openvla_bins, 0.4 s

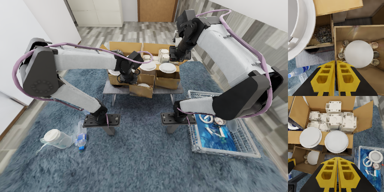R 173 -204 546, -2 4 100, 100 1 2, 0. L -88 -97 640, 0 14 99, 99 16 -2, 3. Camera 799, 2 -61 -79

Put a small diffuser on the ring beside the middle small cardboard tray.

128 128 128 128 128 128 0 129 126 135 128 128 128 0
